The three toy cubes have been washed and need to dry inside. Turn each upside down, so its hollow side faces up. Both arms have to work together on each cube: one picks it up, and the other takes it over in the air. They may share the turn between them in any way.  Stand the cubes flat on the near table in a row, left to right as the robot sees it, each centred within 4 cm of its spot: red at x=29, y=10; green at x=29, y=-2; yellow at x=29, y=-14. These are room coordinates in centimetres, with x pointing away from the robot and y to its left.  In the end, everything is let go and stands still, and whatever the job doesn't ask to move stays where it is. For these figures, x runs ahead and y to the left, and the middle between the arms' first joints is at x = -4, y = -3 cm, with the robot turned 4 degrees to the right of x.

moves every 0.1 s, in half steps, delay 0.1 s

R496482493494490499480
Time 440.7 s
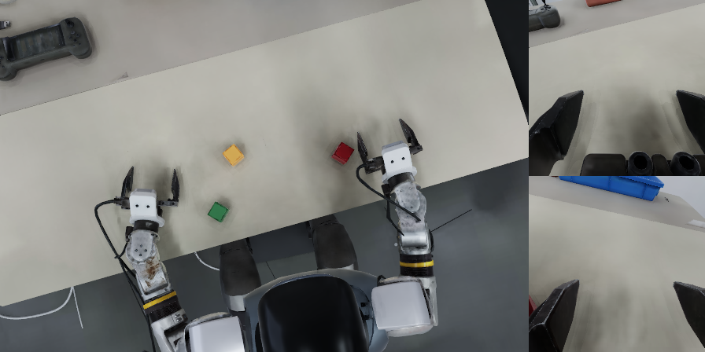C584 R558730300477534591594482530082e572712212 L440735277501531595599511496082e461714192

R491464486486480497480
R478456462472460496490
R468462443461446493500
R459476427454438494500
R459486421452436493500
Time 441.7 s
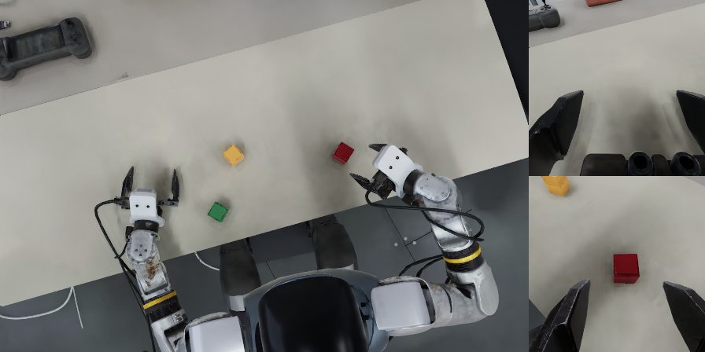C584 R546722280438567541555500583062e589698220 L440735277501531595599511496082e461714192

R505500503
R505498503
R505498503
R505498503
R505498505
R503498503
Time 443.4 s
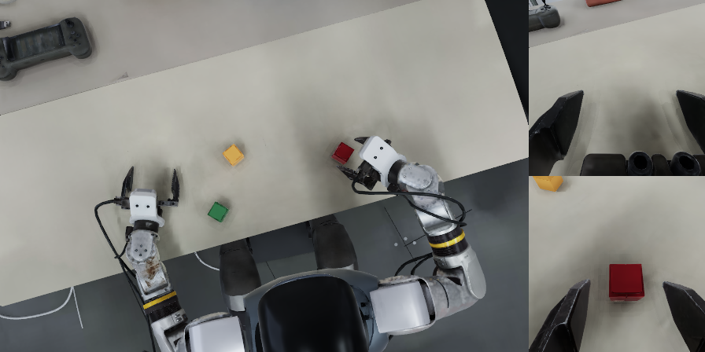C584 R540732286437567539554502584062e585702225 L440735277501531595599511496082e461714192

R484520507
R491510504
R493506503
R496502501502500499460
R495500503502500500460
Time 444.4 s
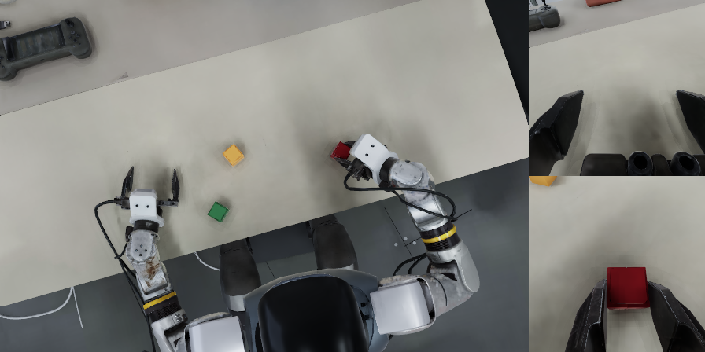C584 R538734287437567539554501584032e583703228 L440735277501531595599511496082e461714193

R485462511494502517490 L531476515502510474481
R466436525487506540490 L555456529505518454490
R449422533480508559490 L568442536506522440500
R443422540474510568490 L577436540508524432500
R443424542472510569490 L579436541506526430500
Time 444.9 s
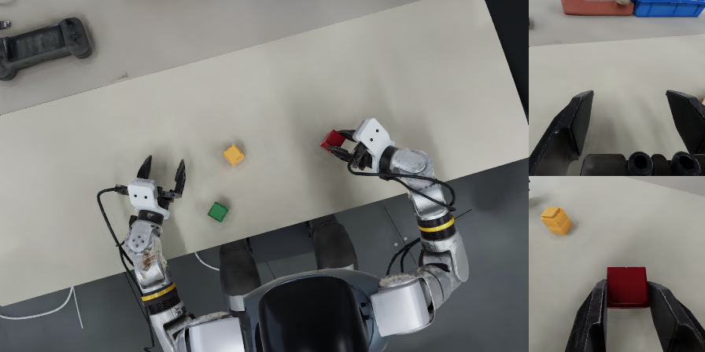C584 R529720294419546537553529580032e576706235 L453724285524520595594473481063e460715200

R440426546469510571490 L581436541506526428500
R438430547469510571490 L583436540505528427500
R437430549471510571490 L581440539505528427500
R437430549473508572490 L581440541503528427500
R437430551473508572490 L578440543505528427500
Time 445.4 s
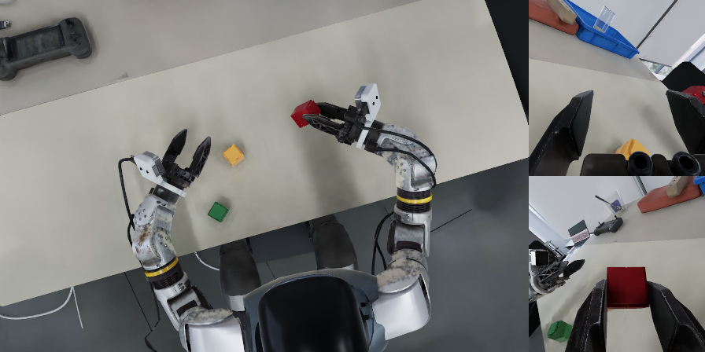C584 R516706304408509538535565567032e563709244 L469710294546497589566434464063e463716211

R435430551474508570490 L578440543505528427500
R434430553476508570490 L577442547504528429500
R436430553476510568490 L577440549504528431500
R447442543481508557490 L564452544503522449500
R457450533485506546490 L553464537502516466500
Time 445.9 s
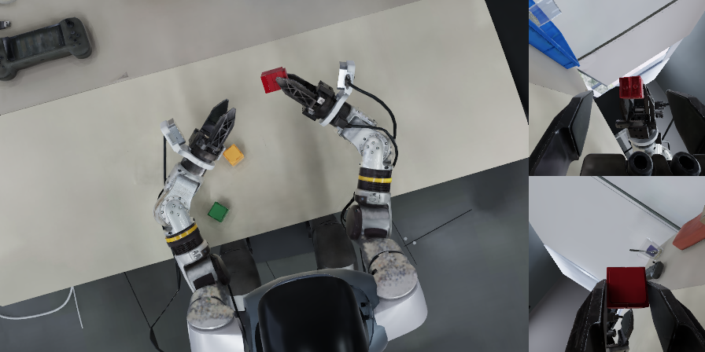C584 R501693316417472548499587550032e547708250 L485697304552467579518414453063e471715225

R475468519494502525490 L532480522502508484500
R484478507499498512490 L520488511502506492500
R490484498503496505490 L512492503
R489480495505496503490 L514488501
R489478493505496503490 L512486501
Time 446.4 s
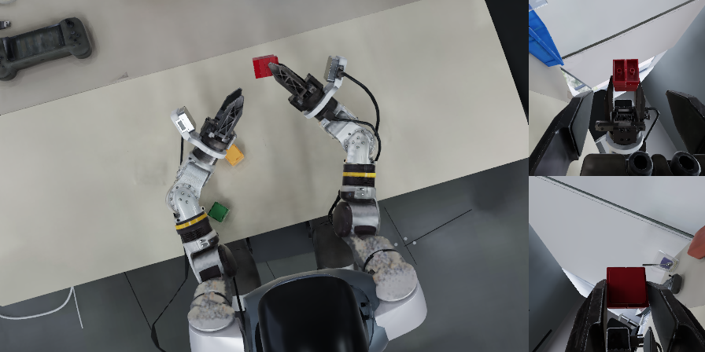C584 R500692319422466552492589545032e542707251 L487696307551464578511412453063e474714229

R487480493505496503490 L512486501
R489484493506496501490 L511492498
R491488494 L506496499
R495492497 L506498499
L504498499
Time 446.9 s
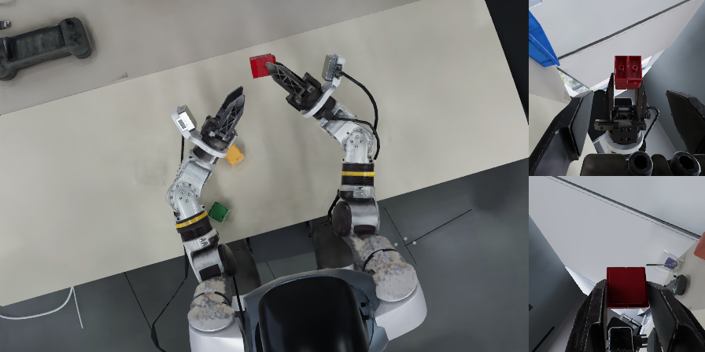C584 R499689318421464550490587548032e542706252 L488694307552463577510413452063e474713230

hold
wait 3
L511488523
L525478545
L528480556
L525494551495496503500
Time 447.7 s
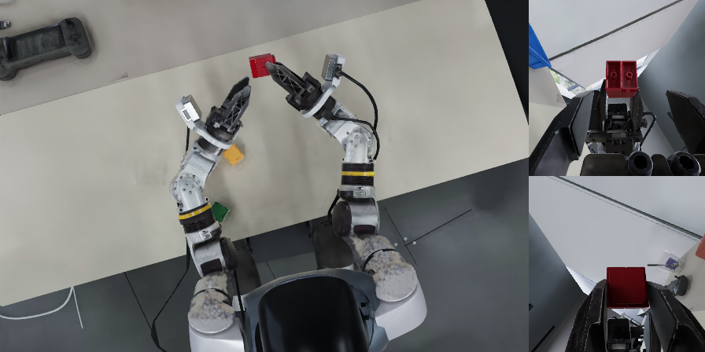C584 R498689318421464550490587548032e542706252 L492689313553460575508414450063e475711234

L518500539495496503500
L514502530
L507504516
L502506509
L499506504497500503460
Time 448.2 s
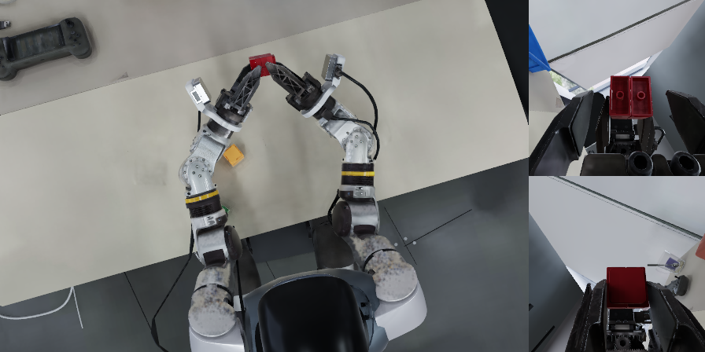C584 R498689318421464550490587548032e542706252 L495688318552462577508413451063e476707239

L499506504497500503460
L500504502499500504460
L501502502500500502469
L501502502500500502469
L500502500500500502469
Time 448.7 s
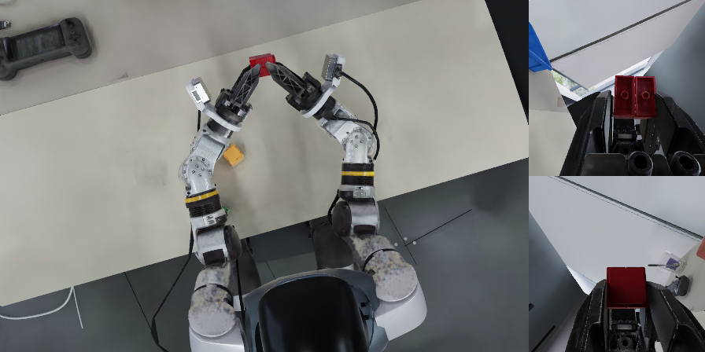C584 R498689318421463549490587548032e542706252 L495688318552462577508413452032e476707239

R500502500498500500531
R500502500498500500531
R500500500500500500525
R500498498501500502506
hold
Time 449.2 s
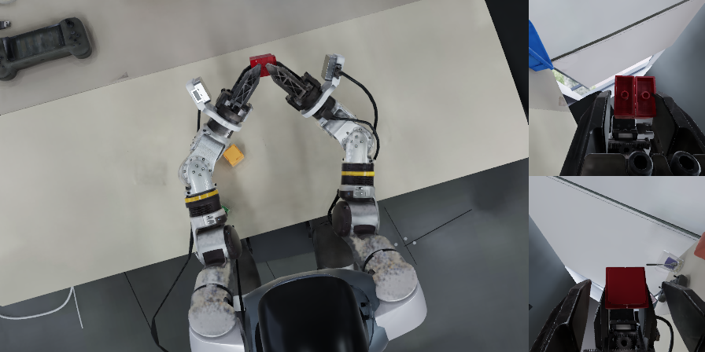C584 R498689318421464550490587548061e542706252 L495689318552463577509413452032e476707239

hold
hold
R524512487 L488508483498500508490
R545522473 L473518467496500516490
R558524462 L457530447492500541490
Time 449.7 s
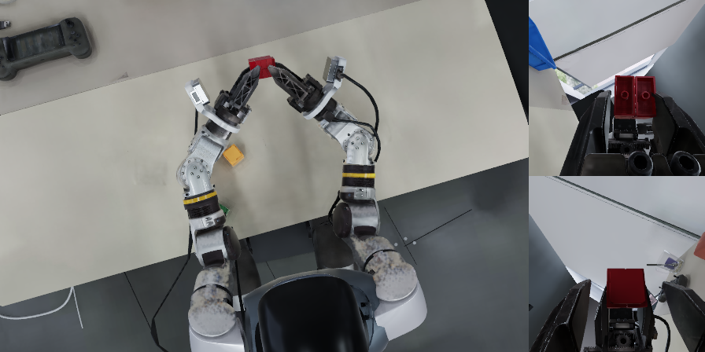C584 R501692316421464550490588547061e543708250 L493691316554467578514413453032e473708236

R560518463 L449534435490502559490
R538508476 L446542430487504573490
R517498490 L446546430487506575490
R507496497 L446552432485506574490
R504498499 L441560435484504576490
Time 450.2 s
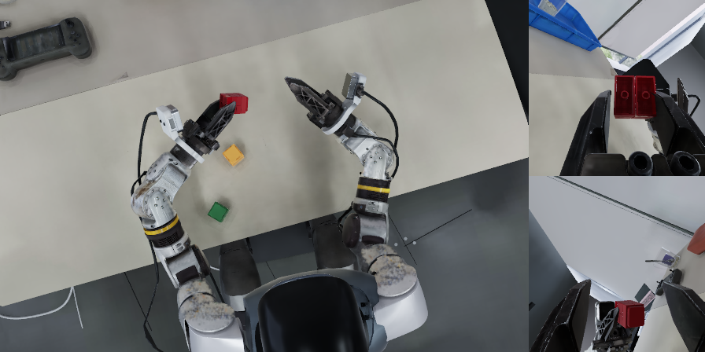C584 R509694312421463549490587548061e548711245 L480701301563508577558429460032e459709226

R504498499 L440566439484502576490
R506500499 L439570443484500576490
R504502501 L442576448486500577490
L441578452486500577490
L449580464489500573490
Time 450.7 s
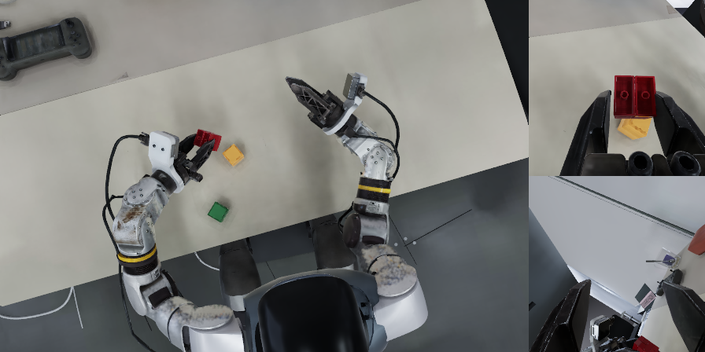C584 R509694311421463549489587548061e548711245 L468718288547552571588470464032e447705216

L455578473490498572490
L464566486495496548490
L471552493498496526490
L475534500502494511490
L477524503503494505490
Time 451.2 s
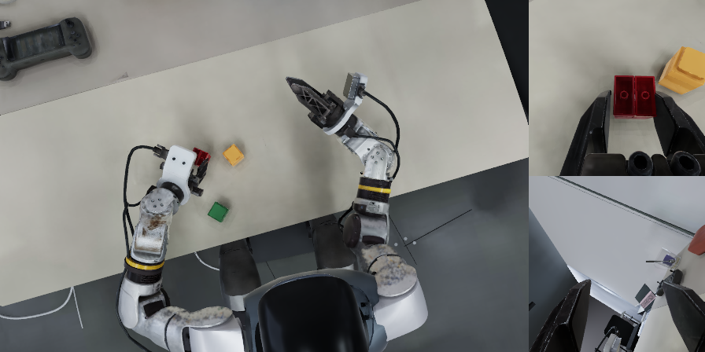C584 R509694312421463549489587548061e548711245 L465732284530568567593497462032e445704211

L479512503503494503490
L481504502502494500490
L482502500500494500490
L482502500500494500490
L482502500500494502490
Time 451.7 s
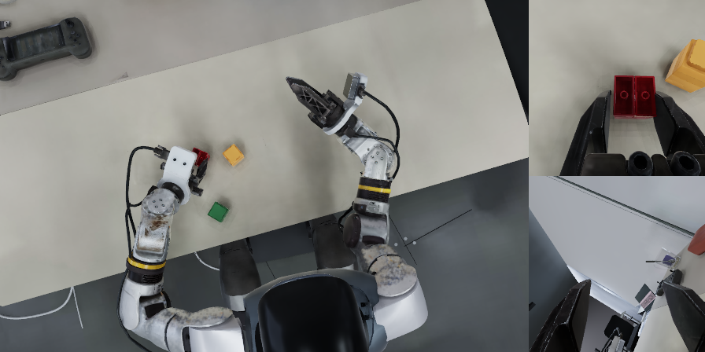C584 R509694312421463549489587548061e548711245 L464733284530567568592498462032e445704210

L480502499500492502490
L482502500500494502490
L488502499
L494502499
L496502499
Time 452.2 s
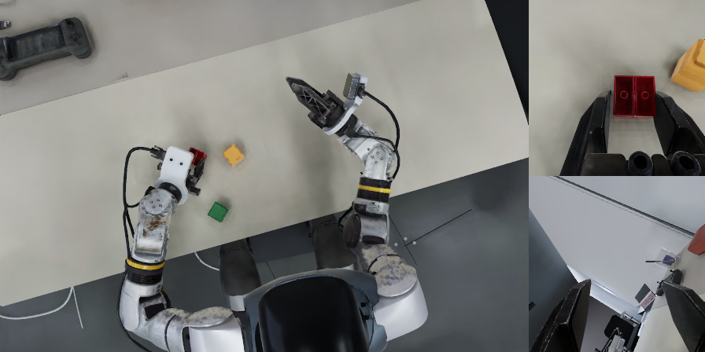C584 R509694312421463549489587548061e548711245 L463733284528567569593498464032e445704210

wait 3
L498502500500498500532
L498502500500498500532
L500500500500500500525
L505492503502502499506
L505492503
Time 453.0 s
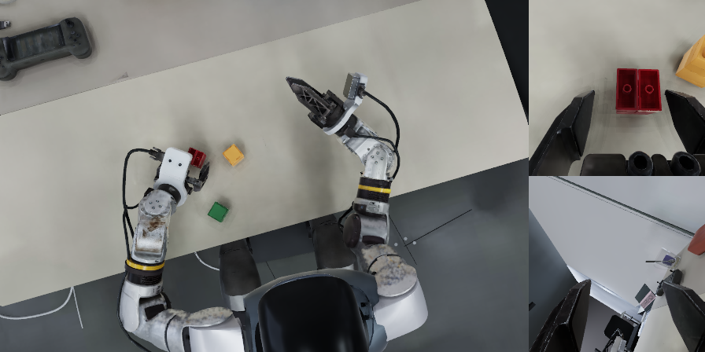C584 R509694312421463549489587548061e548711245 L462734283527568568594498465062e445704209

L503494503
L503494503
L503476495
L501458488
L514440476498524500500
L525432471496546501500
L554448478496560501500
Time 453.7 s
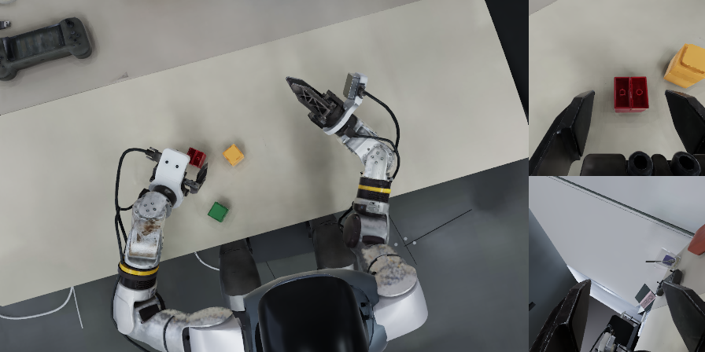C584 R509694312421463549489587548061e548711245 L462724281533568565589500454062e443700211

L582472484494564499500
L578498491494554499500
L555514494493542503500
L527518498493522503500
L511512498496508501500
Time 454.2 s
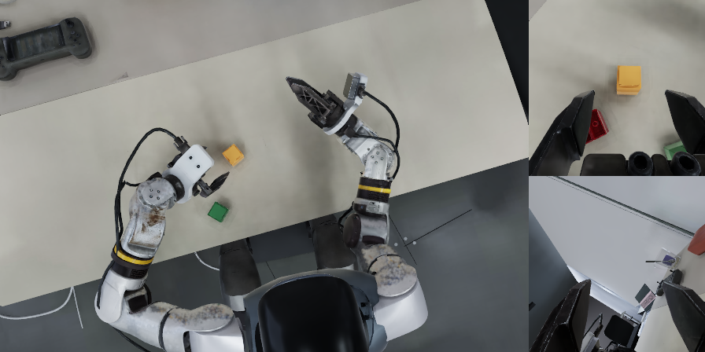C584 R509694312421463549489587548061e548711245 L477720279555569546565499424062e439693216

L498508500
L496504501
L496504501
L496504501
L498504501
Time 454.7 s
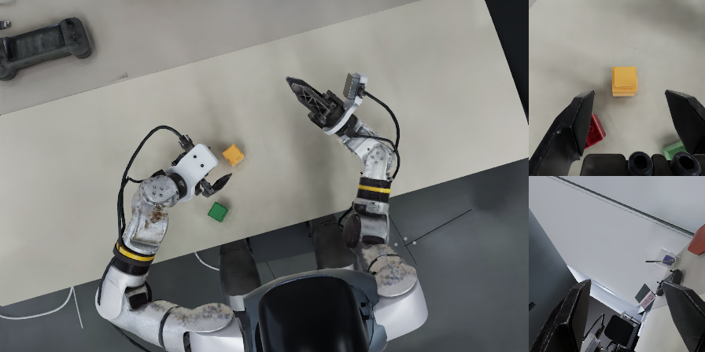C584 R509694312421463549489587548061e548711245 L477721279555570545565498424062e439693217

hold
hold
hold
hold
L506518508497500505500
L515536516491500510500
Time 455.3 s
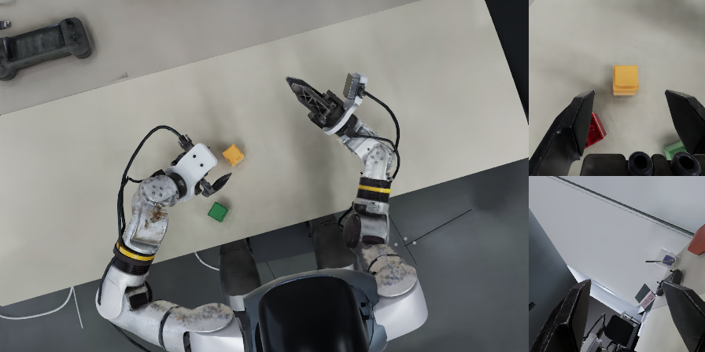C584 R509694312421463549489587548061e548711245 L477722279555570545565498424062e440693219

L519552523488498516500
L517560522486496517500
L512552519489496514500
L509540516491496510500
L506528512496498507500
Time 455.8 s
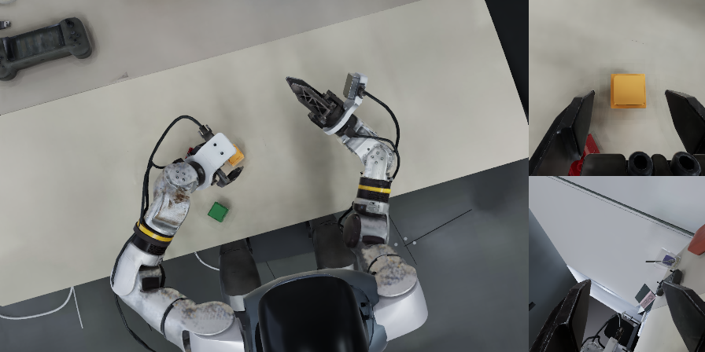C584 R509694312421463549489587548061e548711245 L482732284549578539565497424062e444696226

L504518509
L501508506
L503500507
L501496504502500500460
L501496504502500500460
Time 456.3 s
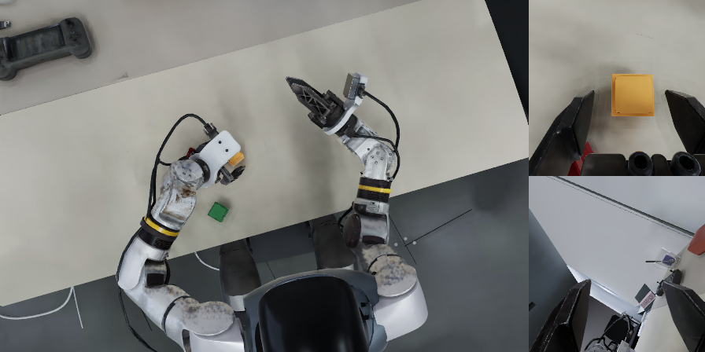C584 R509694312421463549489587548061e548711245 L483735285547579538566497425048e446697227

L501496504502500500460
L501496504502500500470
L501496502502500500470
L501498502502500500470
R500500500500498498500 L505478505500498490490
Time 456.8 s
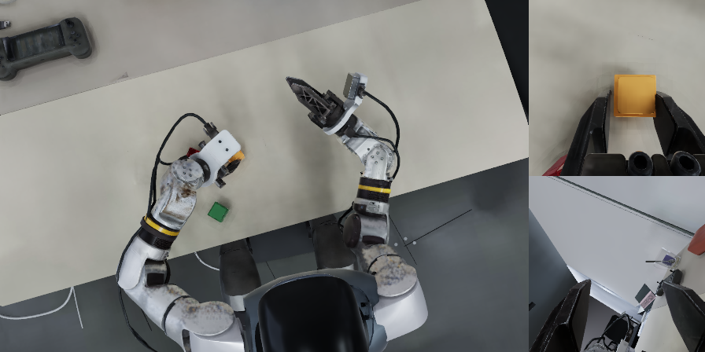C584 R509694312421463549489587548061e548711246 L483735285547579539566498425032e446697227

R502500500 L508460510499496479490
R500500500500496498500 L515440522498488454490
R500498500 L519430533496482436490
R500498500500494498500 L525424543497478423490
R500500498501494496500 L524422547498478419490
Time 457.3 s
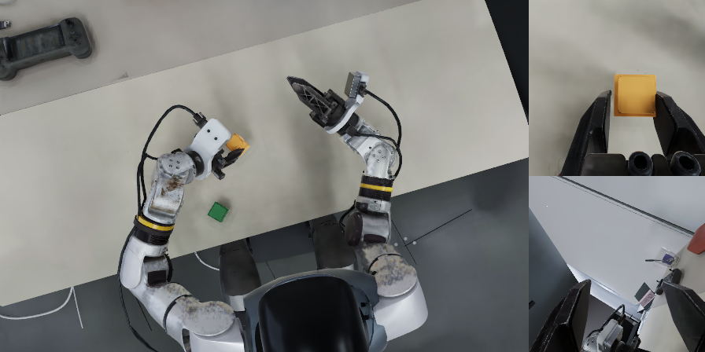C584 R510694312420464548489587548061e549711246 L486723291565561544569476432032e448698229

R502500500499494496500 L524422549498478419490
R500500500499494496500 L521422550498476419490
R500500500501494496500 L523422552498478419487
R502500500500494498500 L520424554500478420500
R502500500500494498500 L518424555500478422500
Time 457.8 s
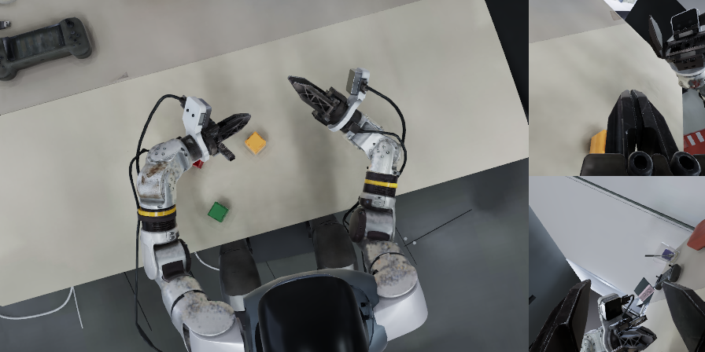C584 R510694312417466544490587548061e550710248 L493706304580512558550434445000e456703233

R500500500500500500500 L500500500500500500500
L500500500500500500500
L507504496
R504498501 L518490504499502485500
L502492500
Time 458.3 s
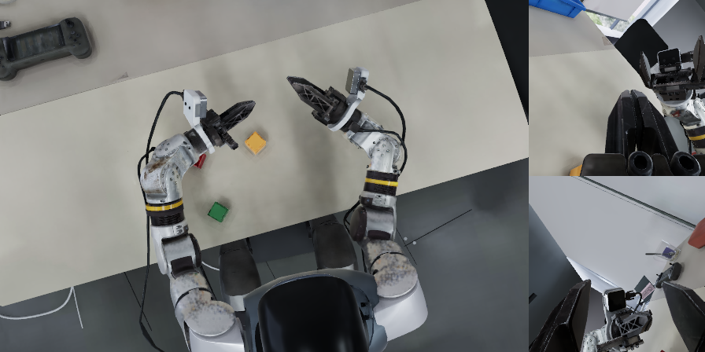C584 R510694312417466544490587548061e551709248 L493706306579509560549431447000e459704235

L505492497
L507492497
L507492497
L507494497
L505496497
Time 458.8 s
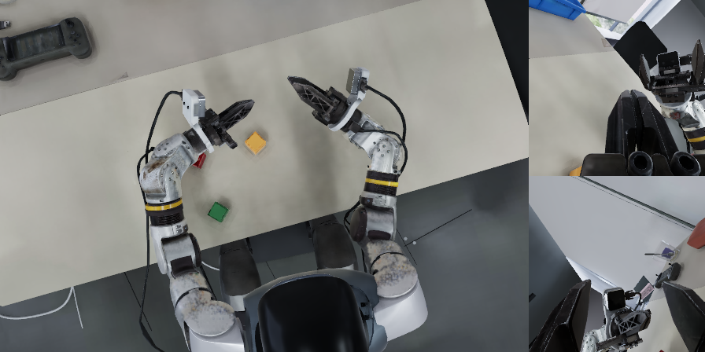C584 R510694312417466544490587548061e551709248 L493705306580508560547430446000e459704235

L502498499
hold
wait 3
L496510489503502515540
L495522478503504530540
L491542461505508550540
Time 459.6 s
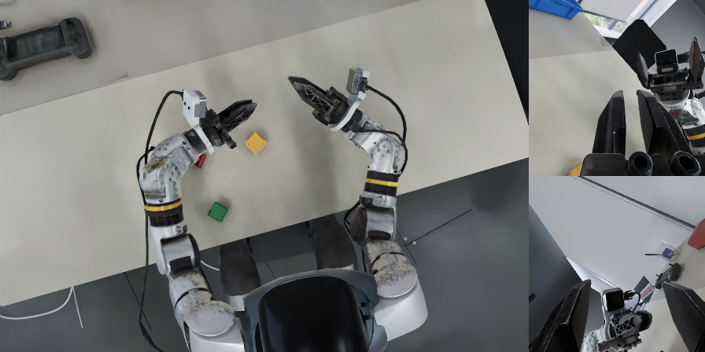C584 R510694312417466545490587548061e551709248 L493705304580511559551435443031e457703233

L487558450505510567532
L486562443507512576518
L486564443507514576507
L484562445507512576500
L480562446509512576500
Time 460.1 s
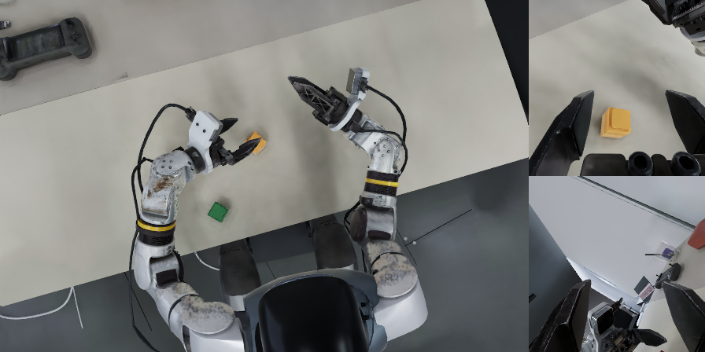C584 R510694312417466545490587548061e551709248 L490717292570548552569471434062e450702227

L482552455508508563500
L481544465506506553500
L486528482503500530500
L485516494501498515500
L487508501501494506500
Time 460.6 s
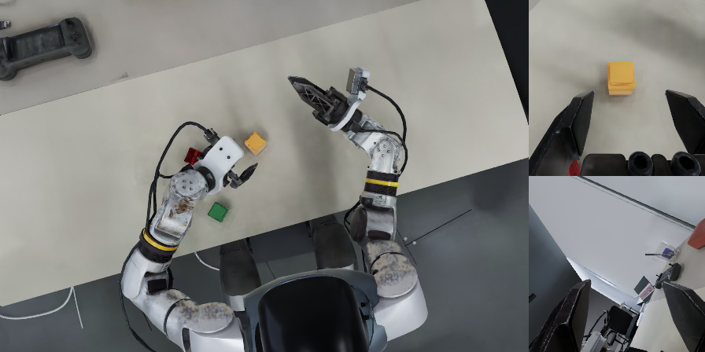C584 R510694312417466545490587548061e551709248 L489724284556566550569497428062e446700223

L487506503501494504500
L487504505501494504500
L487506505500494502500
L488504506
L493502504
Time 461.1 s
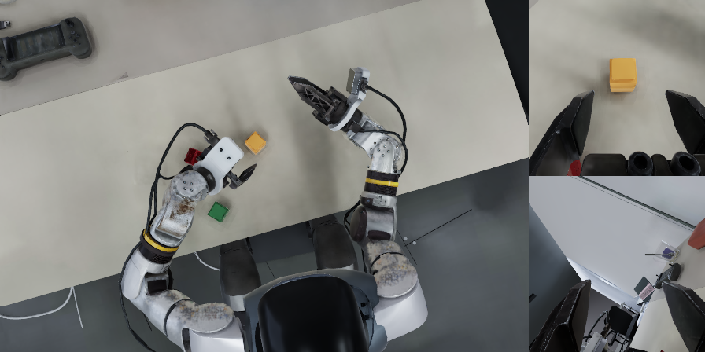C584 R510694312417466545490587548061e551709248 L488725284554567551570498429062e446701223

L496500501
hold
hold
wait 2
L515518516
L527536533
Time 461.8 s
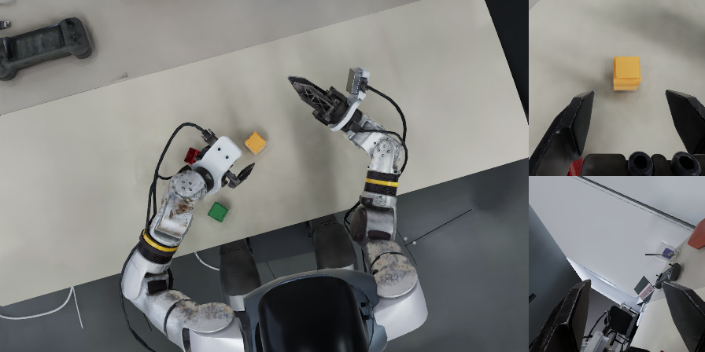C584 R510694312417466545490587548061e551709248 L488725285553567551571498430062e448701224

L534544541501498502500
L528542537
L521530525
L516520520
L510508510
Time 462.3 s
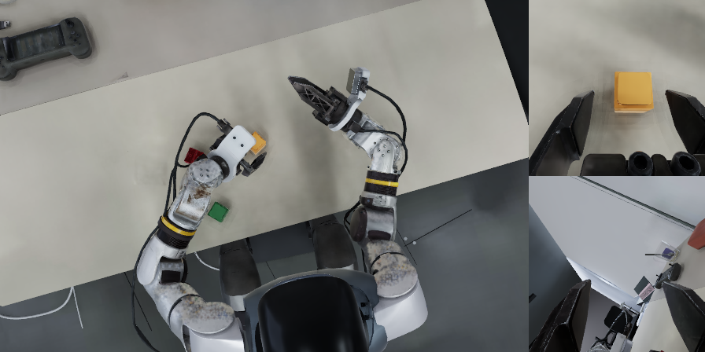C584 R510694312417466545490587548061e551709248 L494734292552568552572498431062e453704228

L507502506
L505498503502502499460
L505498503502502500460
L506498501500502500460
L506498501500502500470
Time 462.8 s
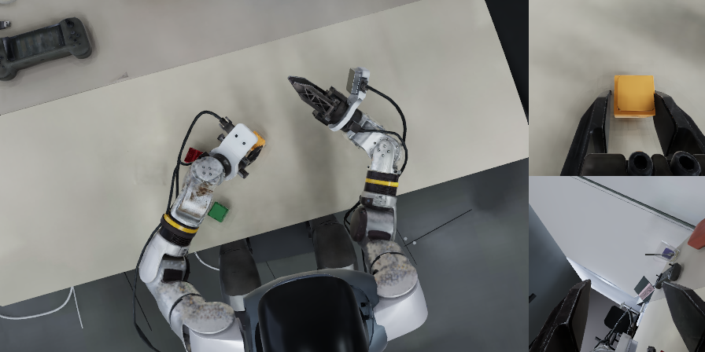C584 R510694312417466545490587548061e551709248 L494734292552568552572499431032e453704229

L504498501500500498470
L504498501500500498470
L503480505500498490490
L503462507501496480490
L507442516500492457490
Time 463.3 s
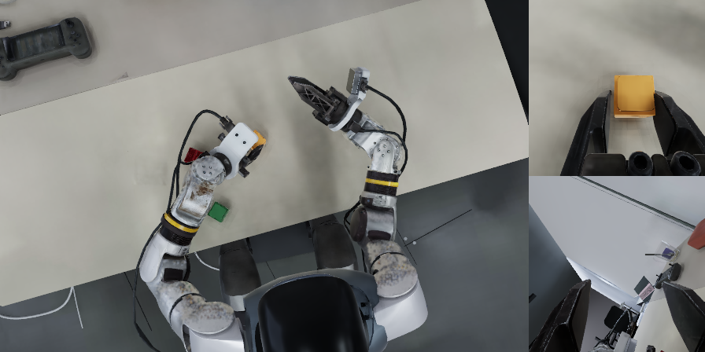C584 R510694312417466545490587548061e551710248 L494732293553566553573496432032e454705229

L509428525500488438490
R500500500500502502500 L507424532499484426490
L504424536498482421490
R502500500499504504500 L503424540500482422490
L503426540500484422490
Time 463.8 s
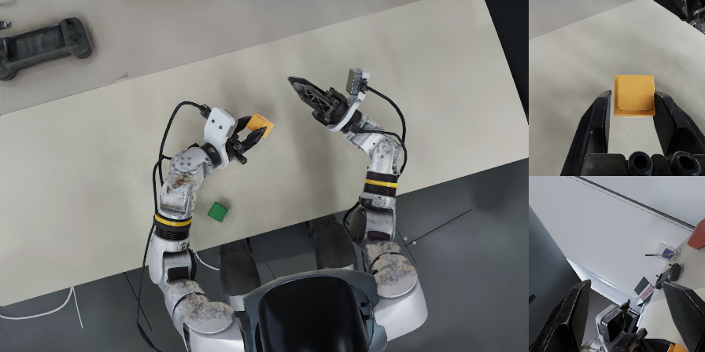C584 R510694312418466545490587548061e550710248 L496716300572533560569459440032e458707230

L503426540500484422490
R500498502500504502500 L503422542500484422490
L502422544502484422490
L500424545501482424490
R502500500500504502500 L500426543501484424490
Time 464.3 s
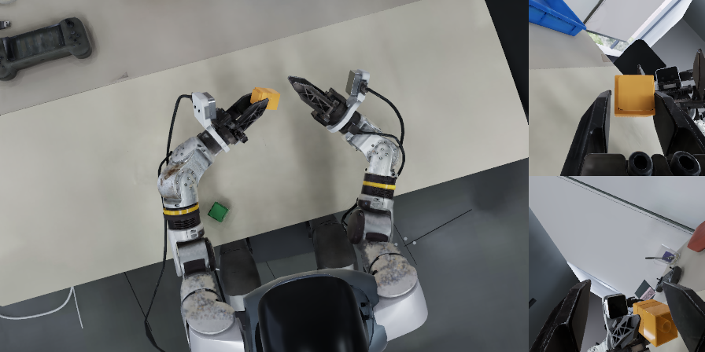C584 R510694312419465547490587548061e550710247 L497701310571491570541425449032e467709234

L498428543501484426490
L498440536500486438490
R500500498 L500450529500490449490
R500502498 L500468516500494471490
L505482505503500488490
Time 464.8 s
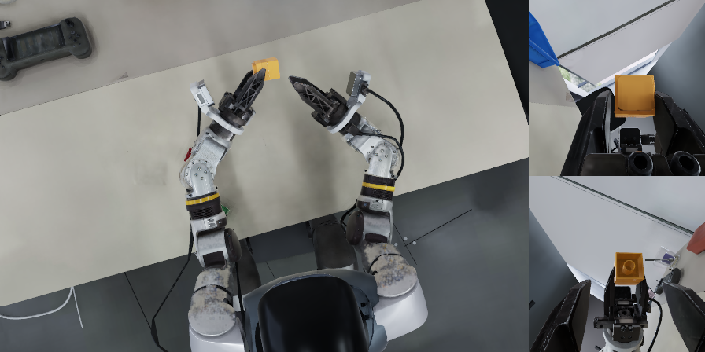C584 R510694312420464548490587548061e549711246 L497690318552465578511413453032e476708238

L506490499
L511490496
L511488496
L511488496
L507490497
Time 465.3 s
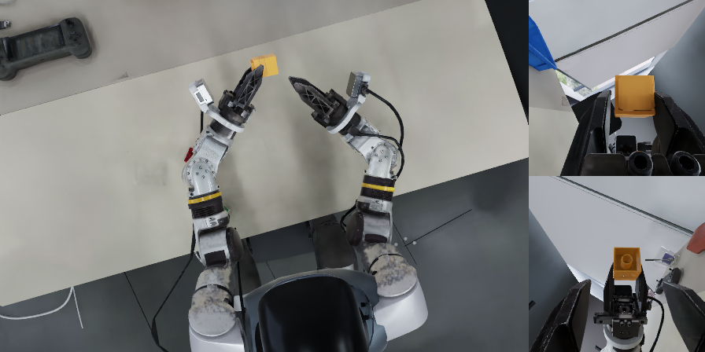C584 R510694312420464549490587547061e549711246 L496690318551464578510413453032e477708238

L507492497
L504496499
hold
hold
hold
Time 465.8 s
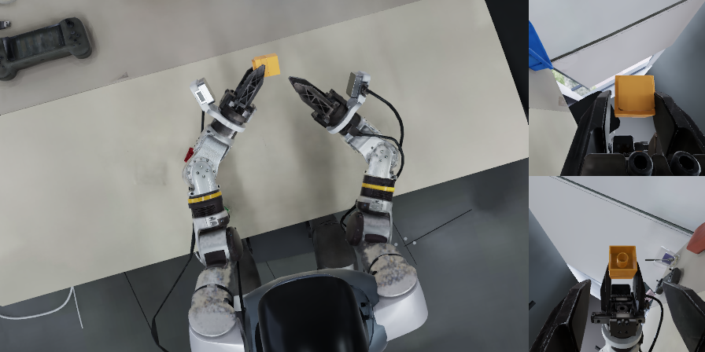C584 R510694312420464549490587547061e548710247 L497689318552463577510413451032e477708238

hold
R480490514
R459480527
R449480535
R452488532
R464494524
R472496516
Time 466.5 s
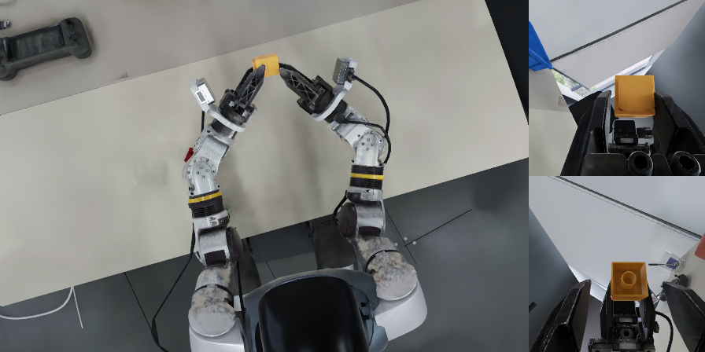C584 R502689318421463549489587548061e545707251 L497689318552463577510413451032e477708238

R482500508
R489502504
R492502500500498498460
R492500500500498498460
R494498501500498498460
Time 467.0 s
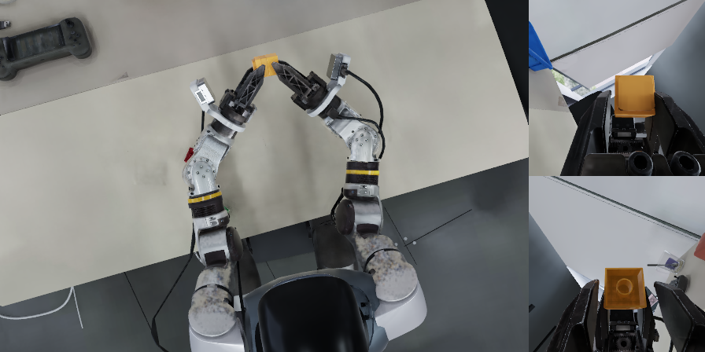C584 R501689319421463549489587548032e544706252 L497689318552463577510413452032e477708238

R494500501500500498469
R494500501499500498469
R496500501500500498469
L502500499500500500532
L502500499500500500532
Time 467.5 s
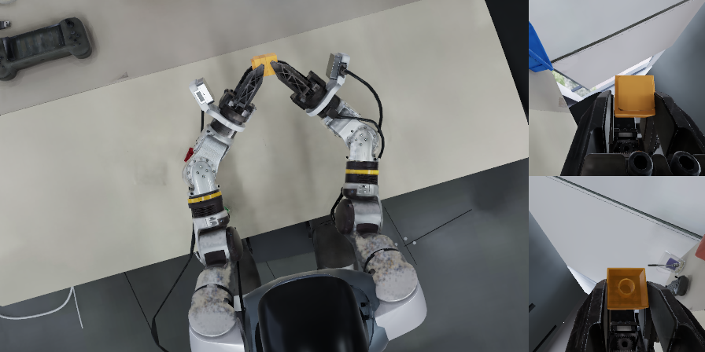C584 R500689319421464549490587548032e543706253 L497689318552463577510413451037e477708238

L502502499498500500525
L498504500498500500507
L498504501
L496504501
L496502501
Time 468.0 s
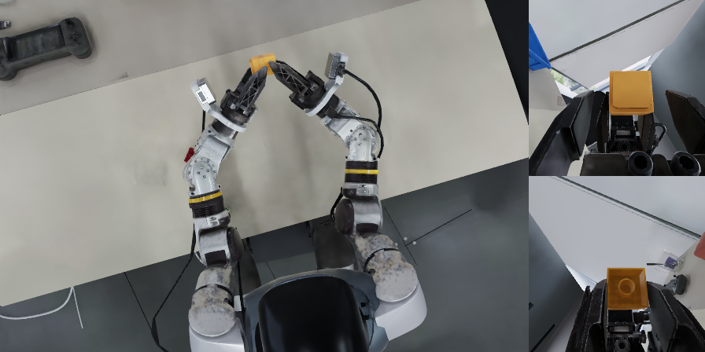C584 R500689319420464549490587548032e544706252 L497689318553463577510413452062e476709237

R517510490502500492490 L488508483501498506500
R530520478504500484490 L479518464499500512500
R539532466509500459490 L474526436501502531500
R540536460514498438490 L471528421502504544500
R535548457518498424490 L472532407503504556500
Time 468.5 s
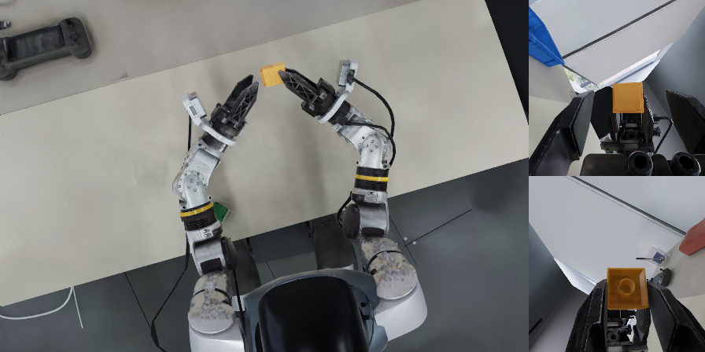C584 R507695315415479548508586551032e549708249 L491695309556473578524415453062e472712230

R529556455518496422490 L475532402503506558500
R526564459518498422490 L474534400503504560500
R527566463518500420490 L472536399502504562500
R524570467518500420490 L468538400502502562500
R523572470518500420490 L463540403502502562500
